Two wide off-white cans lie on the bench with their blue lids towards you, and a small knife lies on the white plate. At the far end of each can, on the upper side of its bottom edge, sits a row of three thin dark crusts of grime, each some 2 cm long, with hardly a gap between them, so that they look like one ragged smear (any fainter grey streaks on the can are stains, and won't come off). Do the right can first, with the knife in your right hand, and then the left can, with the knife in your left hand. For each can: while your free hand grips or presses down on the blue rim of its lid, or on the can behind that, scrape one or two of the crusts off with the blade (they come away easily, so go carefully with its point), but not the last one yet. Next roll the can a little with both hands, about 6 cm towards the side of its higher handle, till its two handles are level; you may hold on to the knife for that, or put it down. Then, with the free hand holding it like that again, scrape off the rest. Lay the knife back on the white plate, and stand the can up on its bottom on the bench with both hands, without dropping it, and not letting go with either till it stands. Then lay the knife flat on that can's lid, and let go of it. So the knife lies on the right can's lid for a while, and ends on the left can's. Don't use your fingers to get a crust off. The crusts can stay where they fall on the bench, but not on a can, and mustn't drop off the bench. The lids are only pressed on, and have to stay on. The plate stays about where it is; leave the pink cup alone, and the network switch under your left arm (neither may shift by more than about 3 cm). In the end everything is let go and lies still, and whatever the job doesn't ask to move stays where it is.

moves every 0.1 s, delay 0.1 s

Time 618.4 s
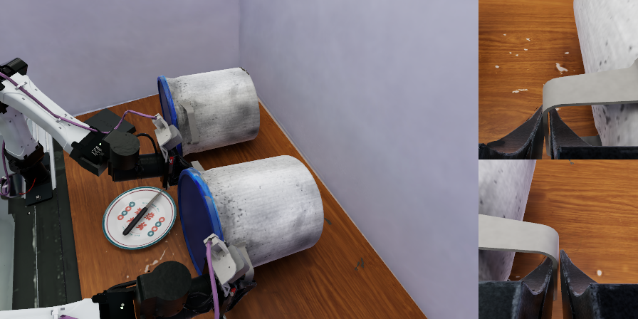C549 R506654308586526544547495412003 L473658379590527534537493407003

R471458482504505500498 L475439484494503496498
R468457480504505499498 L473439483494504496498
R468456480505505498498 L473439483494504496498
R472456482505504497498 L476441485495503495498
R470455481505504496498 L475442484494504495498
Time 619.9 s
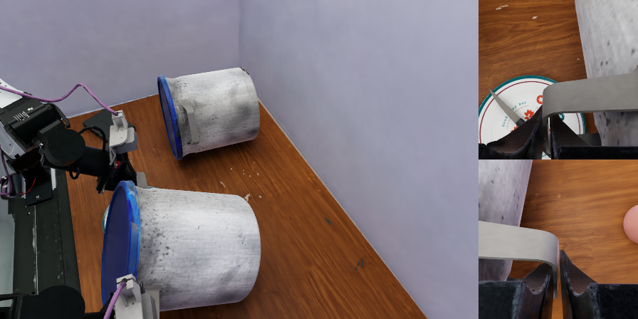C549 R464648284578557527530503405003 L444647360580557517522498403003

R473470486499497504498 L476475482496503505498
R479468484498499505498 L485475485495503506498
R485466484498500506498 L492474489495503507498
R499465488497501509498 L507473493496504507498
R515465495497501510498 L519473496497504506498
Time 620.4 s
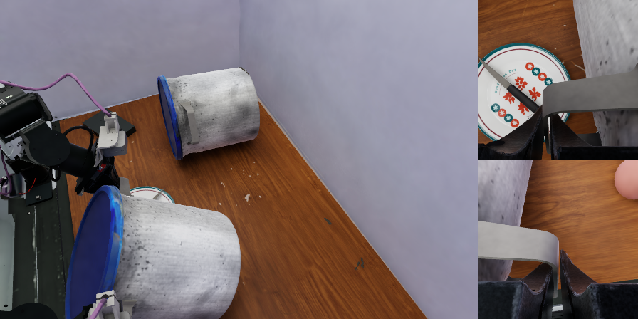C549 R454644276568570521526504404003 L437643353571569511518497402003

R530471504497500510498 L533475504499503502498
R538475508498501511498 L542478509
R531479508499501506498 L535481508500502496498
R532484509500501505498 L538483508501502494498
R532487509500502503498 L541485507501502492498
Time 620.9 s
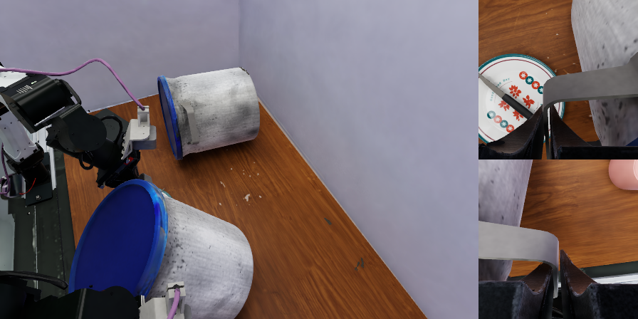C549 R464641277551585517525504403003 L448640354565575508518495402003

R535488510500501504498 L546485507501502490497
R543488512 L552484509501501487498
R500500500500500500498 L500500500500500500497
R500500500 L500500500500500500497
R490501498 L490500499
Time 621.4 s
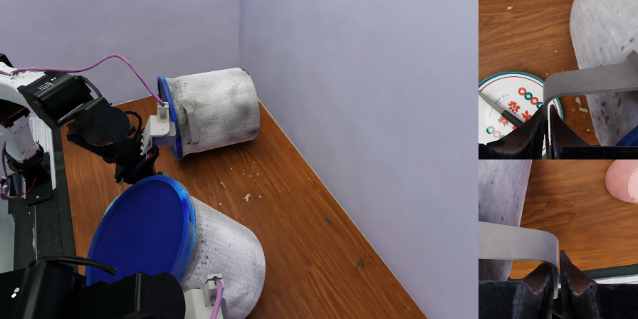C549 R472640278547587514525503403003 L456639355566575507519493402003

R480500497 L489502502
R485501497 L490501501
R486501497 L490501501
R487501497 L490501501
R487501498500499503498 L490501501
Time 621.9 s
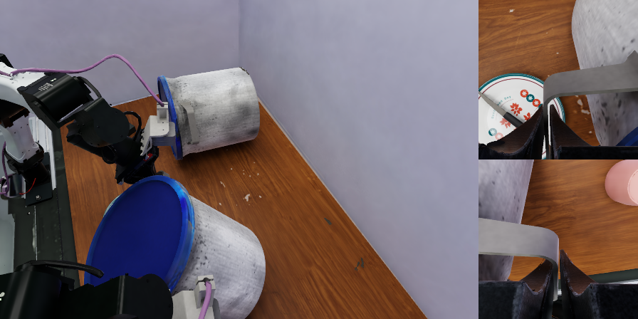C549 R471640278550585515524503403003 L456639355566575508518495402003

R487501498500499503498 L491500501
R487501498500499503498 L492500501
R487502498500499503498 L493500501
R488502498500499504498 L494500501
R489502499500499504498 L495500501
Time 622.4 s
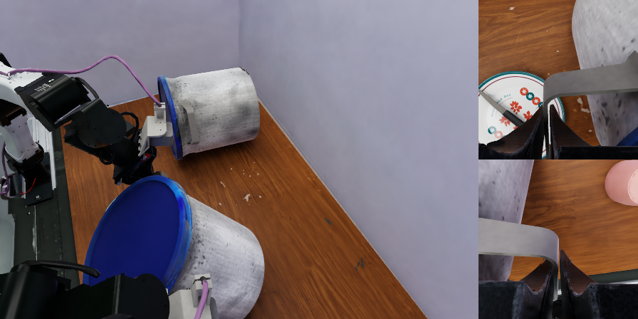C549 R470640278551585515525503403003 L455639355566575509519495402003

R491502499500499504498 L497500502
R493502499500500503498 L498499502
R495501499 L499499502
R495501500
R497501500
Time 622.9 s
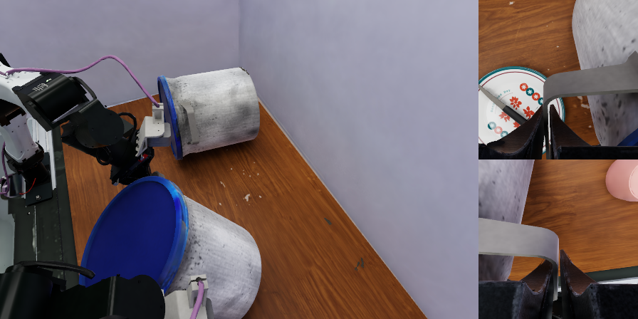C549 R469640278550585515525503403003 L453639355565575508519495402003

R497501500
R498501500
R498501500
R503499501501501502498 L508496502501501497498
R507497502503501502498 L515492504502501494498
R512496503503502502498 L521492505502501492498
R517495504503502500498 L526492506502501491498
R526494506502502498498 L535490508502500488498
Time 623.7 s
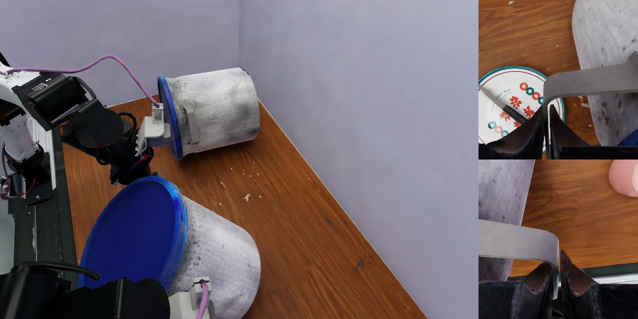C549 R468640278546587516525504403003 L453639355565575508518494402003

R534494508502503496498 L544488510503500486498
R542495509502503495498 L552487511503499483497
R548495511502503494498 L559486513504498481497
R554496512503503492498 L563487515505497480497
R560496514503503490498 L567489516504495479497
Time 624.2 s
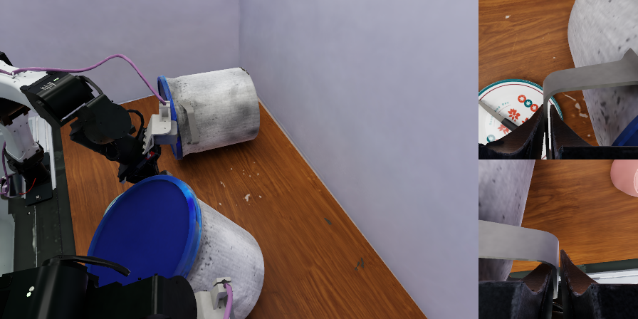C549 R472641279539591515524506403003 L459639356568573505516493401003

R564498514503503488498 L567492517504494479497
R566499516503502487498 L566495518504493480497
R566501515503502486498 L563497519504493480497
R566502516503502486498 L561498520504492481497
R564503517503501486498 L559494519503492480497
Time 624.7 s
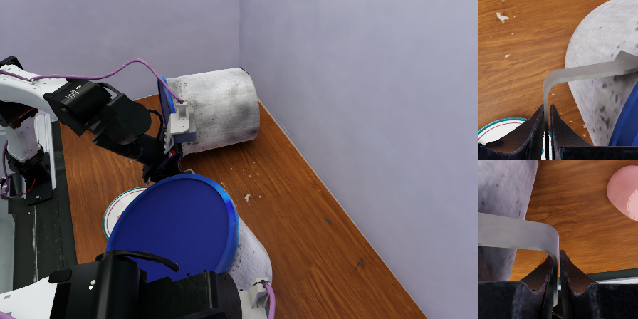C549 R483642280537592514522506403003 L472640357576564506514492401004

R561504516503501486498 L557489518502492480497
R554506515503502488498 L550495517503493483497
R547506514502502489498 L543498516503493487496
R541504512502502490499 L537499515503494489496
R534502510501502490499 L529500513503494491496
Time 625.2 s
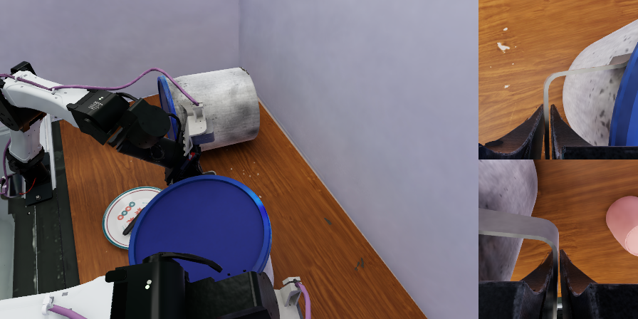C549 R493648282537592515522507403003 L482643360581558508516493402004

R529499507501502490499 L524498510502495492496
R525497505501502490498 L522495507502496492497
R524497505501502491498 L521494507502496492497
R523498505500502491498 L521497507502496493497
R523500505500502492498 L520500507502496494497
R522501504500502492498 L519502507503496495497
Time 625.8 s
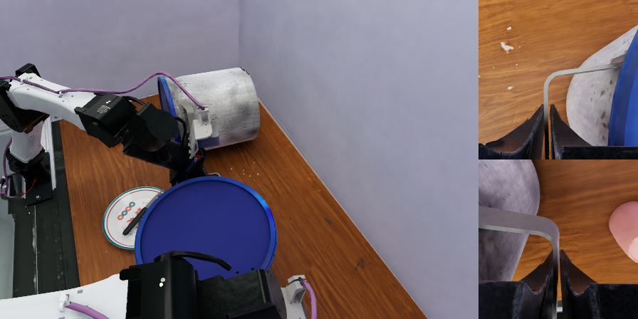C549 R495649284536592515522507403003 L483646361580560510516494402004

R521501504500502493498 L519503507503496495497
R521500504500502492498 L519501507503496494497
R521499504500502492498 L519499507503496494497
R521498504501502492498 L520497507503496493497
R522497505501502491498 L520495507503496492497
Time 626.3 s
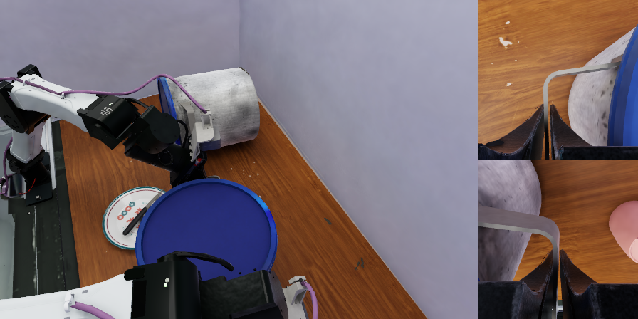C549 R495650284535593515522507403003 L483648361578562509516494402003

R522497505501502491498 L520495507503496492497
R521497504501502491498 L520495507503496492497
R521497503501503491498 L520495507503496492497
R521497503501503491498 L519495507503496493497
R520497503501502492498 L517495507503496493497
R518497504501501493498 L514495507502496493497
R514497505502500494498 L510496508502495494497
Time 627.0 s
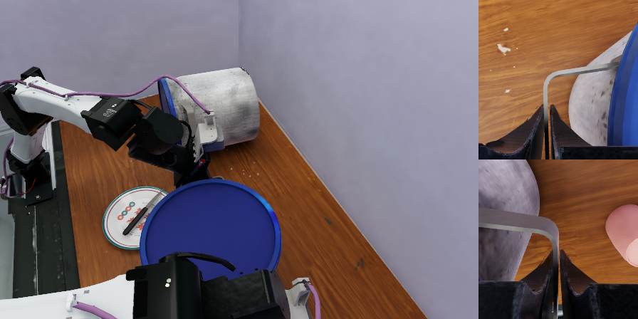C549 R497650283538592513520505402003 L485648361580560509515495401003

R511497505502500495498 L507496508502495496497
R509497504502500496498 L506496507501496496497
R507497504502500497498 L505496507501496497497
R505497502501500497498 L504496506501497497497
R503497502 L504496505501497497497
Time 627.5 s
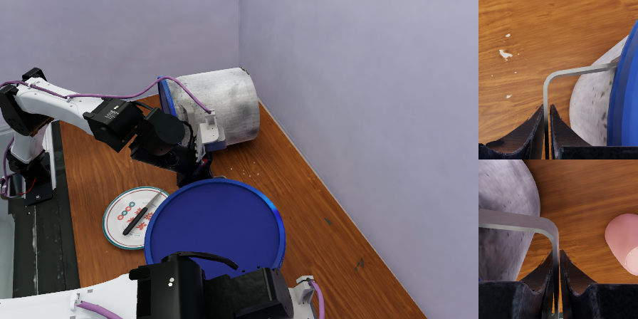C549 R499650284541590513520505402003 L487647361581558511517495402003

R502497501 L503497505501497497497
R502497501 L503497505501497497497
R501497501 L503497505501498498497
R500497500 L502497504501498498497
R500498500 L502497504
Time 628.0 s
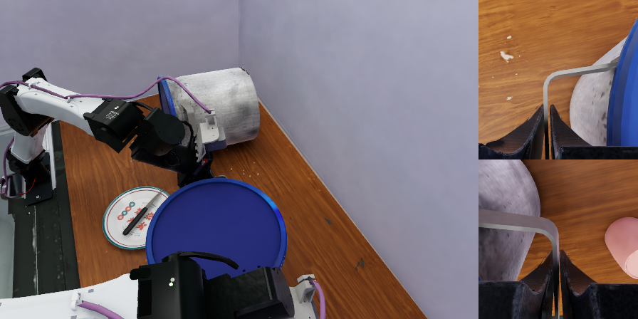C549 R500650284542590514520505402003 L487647361581558511517495402003

R500498500 L502497504
R499497500 L502497504
R498498500 L501498503
R498498500 L501498503
R497498500 L500498503
R497498500 L500498503
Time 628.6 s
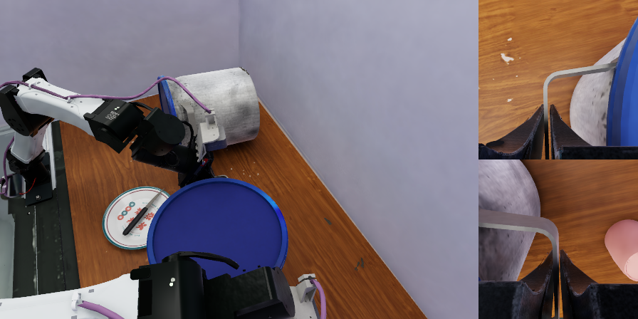C549 R501650284543589514520505402003 L488647362581557511517495402003

R491499496500500502514 L494499505500499501514
R485501492500500503510 L488500506500499502509
R484501492500499503509 L487500506500500502508
R482504491497498504500 L482502497497505506500
R486504490496497504500 L481494495498506506500
R488504490496496503500 L481487494498506504500
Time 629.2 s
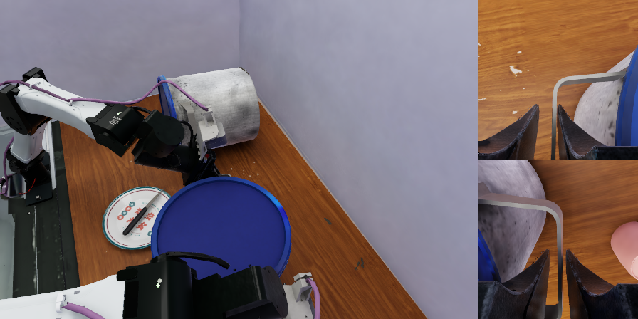C549 R500648286546587517520509402013 L490647364584550518523496403014

R483493488495494499500 L476473493500507499500
R478482486495492494500 L471460492502507494500
R472471485495491490500 L463449491504508491500
R470465484495489487500 L459438487504510489500
R468469486496487487500 L454435484502513489500
